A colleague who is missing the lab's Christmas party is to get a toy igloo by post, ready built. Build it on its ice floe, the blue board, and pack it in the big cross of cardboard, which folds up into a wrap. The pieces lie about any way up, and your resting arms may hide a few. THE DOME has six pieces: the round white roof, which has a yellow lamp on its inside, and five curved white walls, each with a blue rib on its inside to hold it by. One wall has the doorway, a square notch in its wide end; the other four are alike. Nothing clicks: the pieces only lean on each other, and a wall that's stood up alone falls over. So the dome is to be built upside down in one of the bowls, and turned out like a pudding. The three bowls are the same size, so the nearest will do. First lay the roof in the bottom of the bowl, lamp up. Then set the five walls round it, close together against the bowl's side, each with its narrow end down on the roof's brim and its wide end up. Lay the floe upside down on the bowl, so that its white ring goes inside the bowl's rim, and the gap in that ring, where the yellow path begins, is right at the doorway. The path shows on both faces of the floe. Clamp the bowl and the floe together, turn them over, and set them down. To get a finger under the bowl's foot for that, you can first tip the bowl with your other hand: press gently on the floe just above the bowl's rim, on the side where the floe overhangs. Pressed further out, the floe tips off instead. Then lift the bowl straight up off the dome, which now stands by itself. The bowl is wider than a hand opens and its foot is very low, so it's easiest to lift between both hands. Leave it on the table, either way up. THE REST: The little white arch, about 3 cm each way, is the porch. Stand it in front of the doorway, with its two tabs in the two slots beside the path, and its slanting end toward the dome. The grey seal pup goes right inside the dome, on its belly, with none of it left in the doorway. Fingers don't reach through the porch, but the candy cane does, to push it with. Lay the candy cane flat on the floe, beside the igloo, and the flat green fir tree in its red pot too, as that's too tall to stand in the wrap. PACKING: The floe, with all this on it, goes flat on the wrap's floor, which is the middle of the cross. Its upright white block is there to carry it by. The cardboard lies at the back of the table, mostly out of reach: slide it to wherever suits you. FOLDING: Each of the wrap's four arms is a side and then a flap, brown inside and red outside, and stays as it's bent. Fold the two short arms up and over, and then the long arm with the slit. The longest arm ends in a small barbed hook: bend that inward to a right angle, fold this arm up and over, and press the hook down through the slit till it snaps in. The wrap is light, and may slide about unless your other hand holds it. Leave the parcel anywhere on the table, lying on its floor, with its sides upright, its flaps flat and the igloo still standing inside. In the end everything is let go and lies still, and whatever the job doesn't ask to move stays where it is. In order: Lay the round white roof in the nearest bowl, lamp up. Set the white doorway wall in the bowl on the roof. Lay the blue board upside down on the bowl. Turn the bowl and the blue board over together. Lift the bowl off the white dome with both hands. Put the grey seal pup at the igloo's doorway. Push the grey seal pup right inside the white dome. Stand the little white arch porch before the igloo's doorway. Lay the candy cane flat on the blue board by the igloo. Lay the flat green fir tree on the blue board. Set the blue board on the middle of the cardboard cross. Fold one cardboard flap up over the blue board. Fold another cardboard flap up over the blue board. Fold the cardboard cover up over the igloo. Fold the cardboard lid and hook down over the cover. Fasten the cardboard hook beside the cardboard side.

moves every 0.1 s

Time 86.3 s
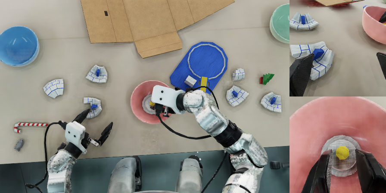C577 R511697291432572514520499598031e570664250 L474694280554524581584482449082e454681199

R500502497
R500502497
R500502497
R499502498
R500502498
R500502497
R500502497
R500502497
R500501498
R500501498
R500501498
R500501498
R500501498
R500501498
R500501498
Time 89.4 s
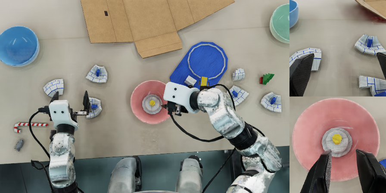C577 R520686291434572518525498597032e576659249 L451688299495530595600497507082e458685213

R538474528502522505500 L455512507492464502500
R546478538502528507500 L464518499491470501500
R551480542501530507500 L473518496492475501500
R545483537501527507500 L485512497495486501500
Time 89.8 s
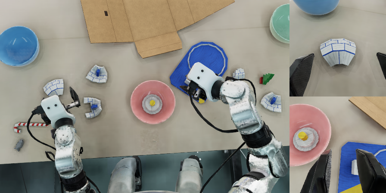C577 R535679305439568540553498585032e578657247 L439694300463539584591499541082e464687220

R539485531501523506500 L494504500498494501500
R523489518501514504500 L498499502
R510494509500506502500 L500497502
R503497503 L501497502
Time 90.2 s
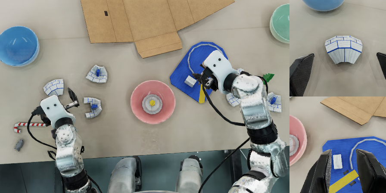C577 R542677311443566550566500575032e578656248 L438695299460540582590500544082e465687220

R501497502 L501497502
R500498501 L501497503
R500498501 L501497503
R500498501 L502497503
R499497501 L501496503
R499497500 L502496503
R499497500 L502496503
R500498500 L502496503
R500498500 L502496503
R500498501 L502496503
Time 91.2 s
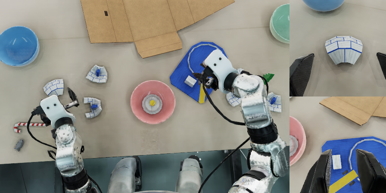C577 R542677311444566550566500575032e578656248 L438695299460540582590501544082e465687221

R500498500 L502498502
R500498500 L502498501
R500498500 L501499501
R500498500
R500498500
R500498500
R500498500 L502499501
R500498500
R500498500
R500498500
hold
R499498500
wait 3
L497507507
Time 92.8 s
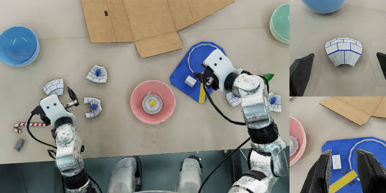C577 R542676311443566550566500575032e578655248 L438694300459539583590501544082e465687221

L494513513
L494513512
L493511511
L494509511
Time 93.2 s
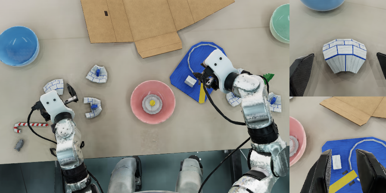C577 R542676311443566550566500575032e578655248 L436698304459539582590500544082e464687223

L494508511
L496506507
L496504506
L496503506
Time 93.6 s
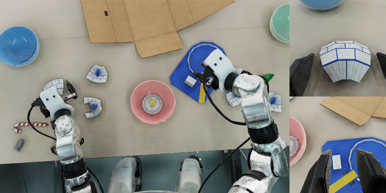C577 R542676311443566550566500575032e578655248 L435700307459539582590501544082e464686226

L495503507
L495503506
L495502506
L496502506
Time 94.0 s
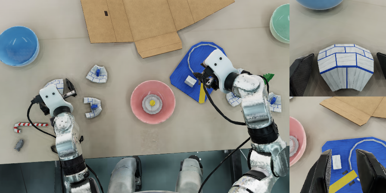C577 R542676311443566550566500575032e578655248 L434701309459540582590501544082e463686227

L497501505
L497500502
L498499501501500501460
L498498501501500501460
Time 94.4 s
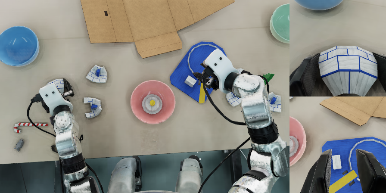C577 R542676311443566550566500575032e578655248 L433702309459539582590501544066e463685228

L498499501501500500460
L498500500501500500460
L499500500501500500460
L499500500500500500460
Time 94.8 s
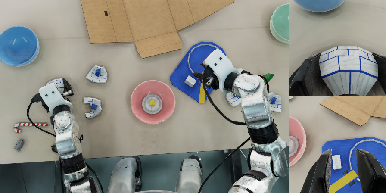C577 R542676311443566550566500575032e578655248 L433701310459538583590501544065e463685228

hold
hold
hold
hold
R479497489492490514500 L499491500
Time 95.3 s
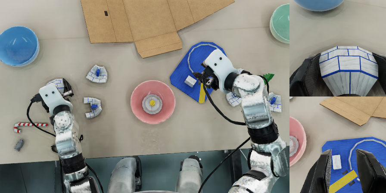C577 R541676311441565548565502576032e578656248 L433702310459539583590501544065e463685228

R458494477484481528500 L499483500
R447492469480475539500 L506471499501504498490
R446492466479474543500 L511466497502507496490
R450490467481476545500 L531468492502519490490
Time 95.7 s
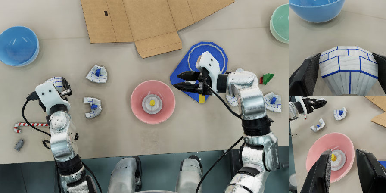C577 R526673301412543518537539584032e574658251 L435694309462539584591500541065e461685229

R454490468482478545500 L548472489502530485490
R463490472486483542500 L562475484502538481490
R471490476488486539500 L568477481501542478490
R484493486493492524500 L570476480501543477490
